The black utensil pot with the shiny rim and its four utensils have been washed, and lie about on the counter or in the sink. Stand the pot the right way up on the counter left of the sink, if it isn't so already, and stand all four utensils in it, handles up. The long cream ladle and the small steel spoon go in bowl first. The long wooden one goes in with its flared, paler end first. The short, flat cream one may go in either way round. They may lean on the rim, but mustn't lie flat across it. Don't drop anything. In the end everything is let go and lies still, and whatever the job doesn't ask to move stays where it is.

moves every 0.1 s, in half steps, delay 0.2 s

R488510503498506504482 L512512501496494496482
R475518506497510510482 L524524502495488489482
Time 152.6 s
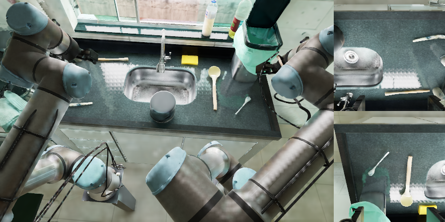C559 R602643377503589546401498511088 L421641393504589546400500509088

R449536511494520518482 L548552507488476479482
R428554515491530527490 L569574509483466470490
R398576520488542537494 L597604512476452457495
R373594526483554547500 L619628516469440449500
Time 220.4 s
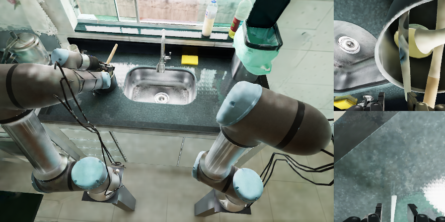C559 R606735393526593528427500568039 L424706449548572551420513558036

R505522507 L475464473
R504512504 L484478482
R502508502 L489488491
R502504502 L494494495
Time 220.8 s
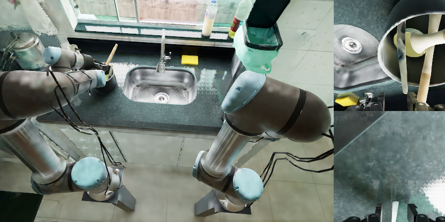C559 R607740394525593528427500568039 L420700445548571551420513558036

L496498498
L496498498
hold
hold
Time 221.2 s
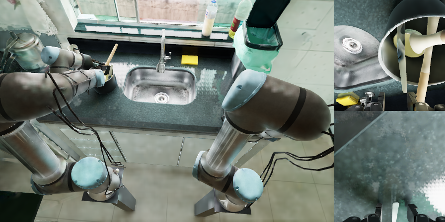C559 R607740394525593528427500568039 L420700445548571551420513558036

hold
hold
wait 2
R498498500500500498460 L491492493
R498498500500500498460 L479482484
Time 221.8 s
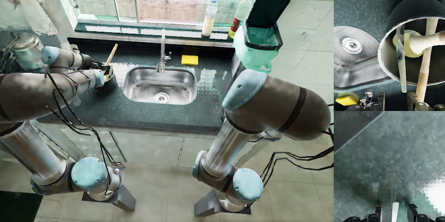C559 R607740394525593528427500568039 L419699444548571551420512558036

R498498500500500498460 L457464466
L438448452
R500500498500500500472 L412424431
R500500498500500500486 L392406413
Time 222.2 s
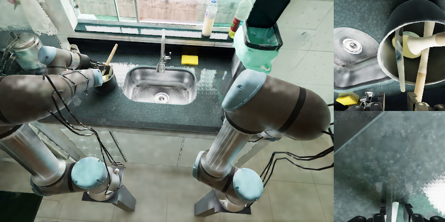C559 R607740394526592528427500568014 L416697442548571551420512558036

R500500498500500500493 L373390399
R500500498500500500493 L360378390
R500484500500500500493 L353372383
R500470500 L349368379
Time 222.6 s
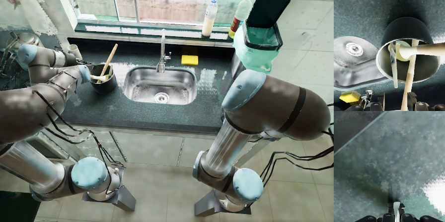C559 R607740394526592528427500568007 L403686431548572551420513558036

R502440500 L353370381
R502414502 L357372383
R502412502 L374386395
R502416502 L389398407
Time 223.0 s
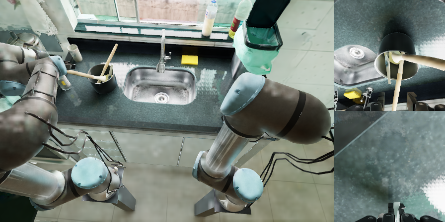C559 R607735394526592528427500568007 L384670417548572551420513558036

R500440502 L413420427
R500462500 L433438443
R500478500 L457458464
R500490502 L474474479
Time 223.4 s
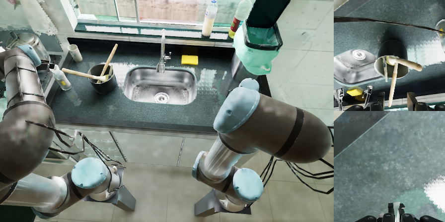C559 R607726394526592528427500568007 L372659407548572551420513558036

R502494502 L487486489
R502496502 L492492495
L496496498
hold
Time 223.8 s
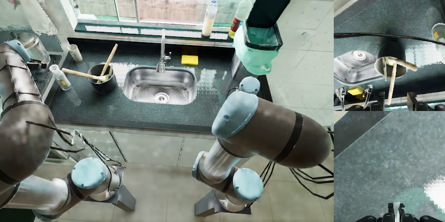C559 R607725394526592528427500568007 L369656404548571551420513558036

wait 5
R484494502500502504493
R469486505501504508493
R437470508501510514493
R410456513502514520493
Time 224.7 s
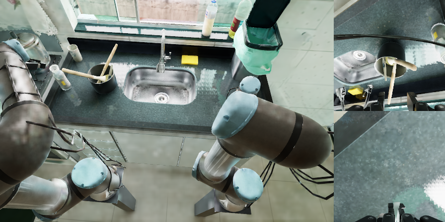C559 R606725394526593528427500568007 L368656404548571551420513558036

R374436518503522528493
R343422523502528536493
R317408524504532541493
R300400526504536545493
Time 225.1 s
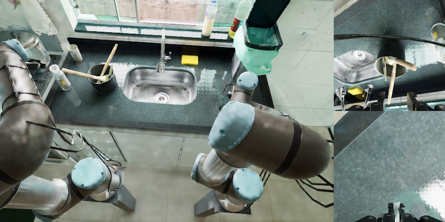C559 R595719396519594527432492573007 L368656404548571551420512558036

R288394527503536547493
R284390527503538549493
R280390528503538549493
R278392528503538549493
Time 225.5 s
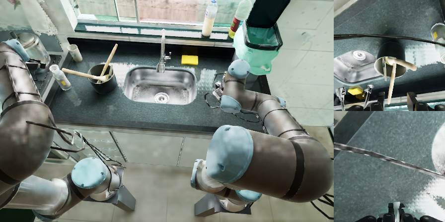C559 R571707400505596528446479582007 L368656404548571551420512558036

R276398532503536549493
R274402534503536549493
R271412536501534546493
R269418539502534544493
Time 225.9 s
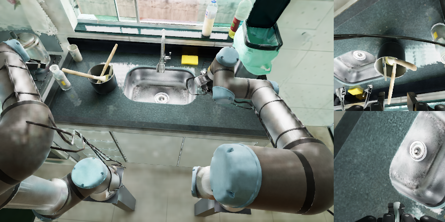C559 R544694404490595530465468588007 L368656404548571551420512558036

R267424541502532542493
R267428543502532542493
R265432543502532542493
R264434545502532542493
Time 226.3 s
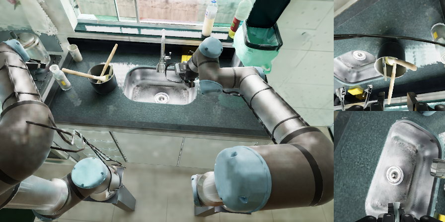C559 R517684409477591533484463591007 L368656404548571551420512558036

R264438547502530540493
R264442551502530540493
R265452557502528538493
R265460561502528536493
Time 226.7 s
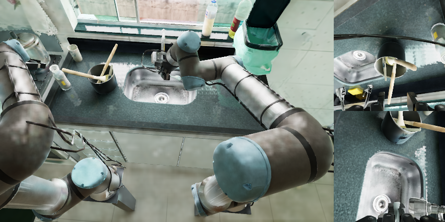C559 R489676415466586538503460592007 L368656404548571551420512558036

R268472571503526534493
R267482577503526534493
R269492584503524532493
R270498588503524532493
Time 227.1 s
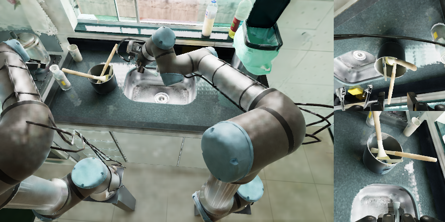C559 R461671424458580544520461590007 L368656404548571551420513558036

R270502590501524530493
R272504592501524530493
R272506592501524530493
R272506592501524530493
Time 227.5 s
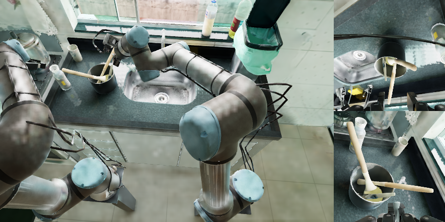C559 R434670435453573549534464587007 L368656404548571551420513558036

R286516587501522528493
R299524583501520526493
R332544570502516522493
R362560559502514518493
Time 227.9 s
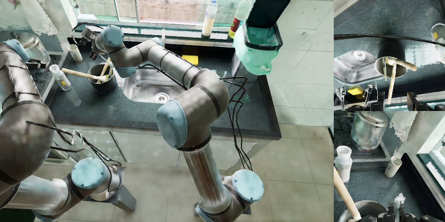C559 R407671446449567554546468583007 L368656404548571551420513558036

R403584543501510514493
R437600530501508510493
R466614519499504506493
R487622511
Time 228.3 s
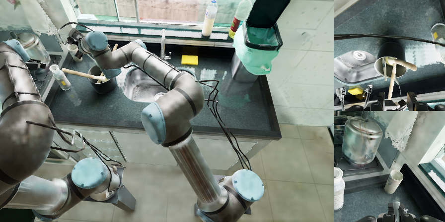C559 R392678453448563558553471580007 L368656404548571551420513558036

R499618506
R506616503
R508602503
R510590503
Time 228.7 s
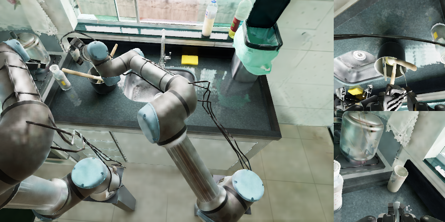C559 R390691455447562558554472579007 L368656404548571551420513558036

R508574501
R506558501
R504544500
R502532500
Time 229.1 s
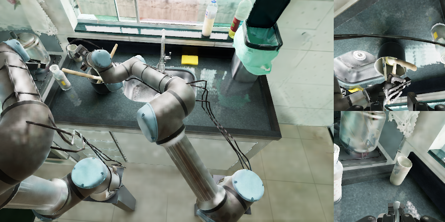C559 R391701455447562558554472579007 L368656404548571551420513558036

R502524500
R502516500
R502512500
R500510498
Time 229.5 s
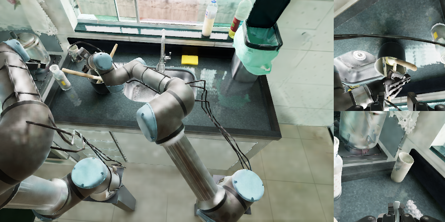C559 R391704455447562558554472579007 L368656404548571551420513558036

R500508498
R500508498
R500506498
hold
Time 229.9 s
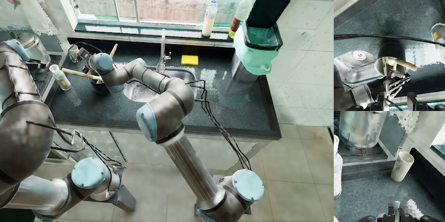C559 R391704455447562558554472579007 L368656404548571551420513558036

hold
hold
hold
hold
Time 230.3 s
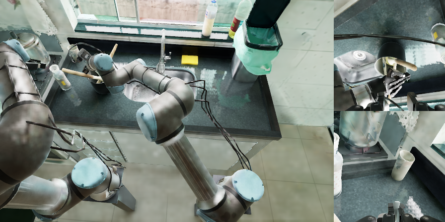C559 R392705455447562558554472579007 L368656404548571551420513558036

R500498500502500500521
R500498500500500500521
R500498500500500500521
R500498500500500500521
R505494494500500500513
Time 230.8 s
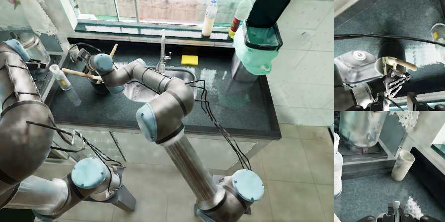C559 R392705455447562558554472579015 L368656404548571551420513558036

R509488491
R519474474
R528456459
R541440430
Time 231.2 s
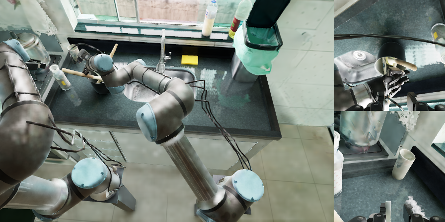C559 R392705454447562558554472579028 L368656404548571551420513558036

R552428405
R561414373
R567406350
R569404336
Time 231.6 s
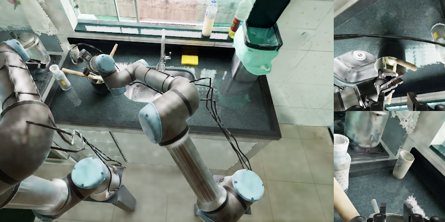C559 R397698445447562558554472579028 L368656404548571551420513558036

R567406328
R560416339
R553426354
R541442386
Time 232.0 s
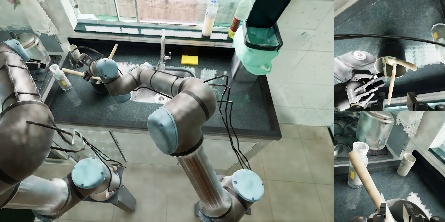C559 R405687426447562558554472579028 L368656404548571551420513558036

R531454411
R520468442
R512478465
R506486480
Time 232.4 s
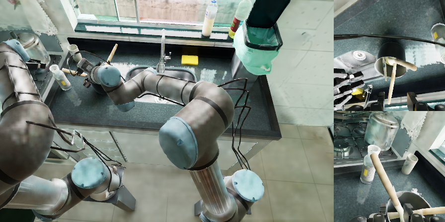C559 R410681412447562558554472579028 L368656404548571551420513558036

R503490490
R502494496
hold
hold
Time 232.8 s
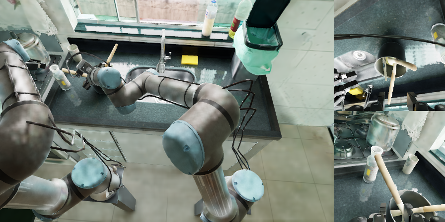C559 R411679410447562558554472579028 L368656404548571551420513558036

hold
R500502504
R500502504
R500502504
hold
R498504502
R498504500
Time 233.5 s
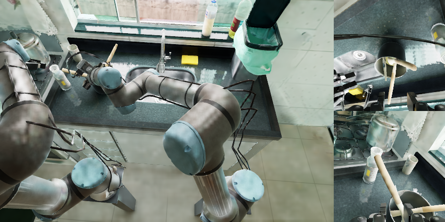C559 R411679410447562558554472579028 L368656404548571551420513558036

hold
hold
hold
hold
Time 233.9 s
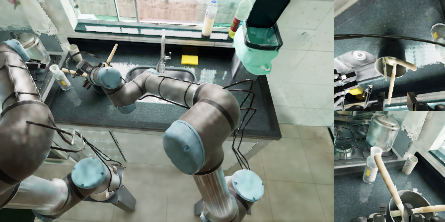C559 R410679410447562558554472579028 L368656404548571551420513558036

hold
hold
hold
hold
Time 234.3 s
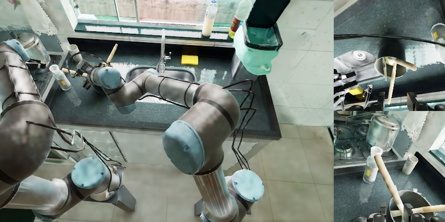C559 R410679410447562558554472579028 L368656404548571551420513558036

hold
hold
hold
hold
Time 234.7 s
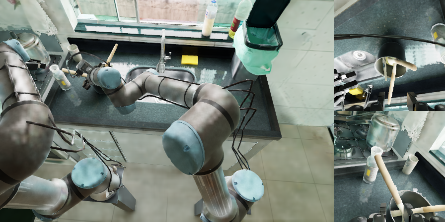C559 R410680410447562558554472579028 L368656404548571551420513558036

hold
hold
hold
hold
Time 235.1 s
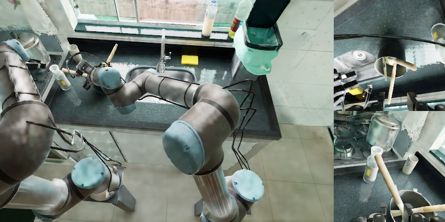C559 R410680410447562558554472579028 L368656404548571551420513558036

done
